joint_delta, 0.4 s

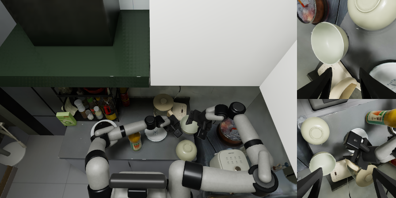R joints -60 95 -45 -112 3 -69 -66, 320 -259 413, 2 37 -93, 26 90 36, 71. L joints -45 12 -66 -95 -33 9 -56, 415 -198 199, 11 -51 -85, -52 70 -49, 39. Camera -108 -43 1290, 56 2 -83, 1 -100 -2

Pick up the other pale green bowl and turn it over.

R500499499504505500490501 L529392462590427605530502
